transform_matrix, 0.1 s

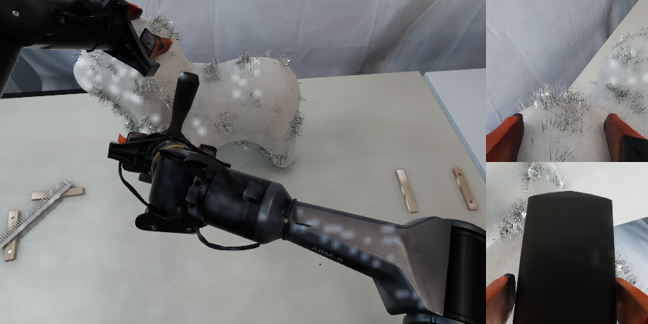R 332 57 248, 70 14 -70, 11 95 31, 68. L 479 65 369, 64 -55 -54, -75 -58 -31, 59. Camera 1 0 701, 55 -11 -83, -14 -99 3
right matrix: -0.707 0.114 0.698 0.332 0.293 0.945 0.143 0.057 -0.644 0.305 -0.702 0.248; gripper: 0.068
left matrix: 0.145 -0.754 0.640 0.479 -0.604 -0.580 -0.546 0.065 0.783 -0.308 -0.540 0.369; gripper: 0.059

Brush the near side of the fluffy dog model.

right matrix: -0.728 -0.008 0.685 0.340 0.115 0.984 0.134 0.046 -0.675 0.177 -0.716 0.247; gripper: 0.028
left matrix: 0.172 -0.765 0.621 0.478 -0.612 -0.577 -0.541 0.066 0.772 -0.287 -0.567 0.360; gripper: 0.060
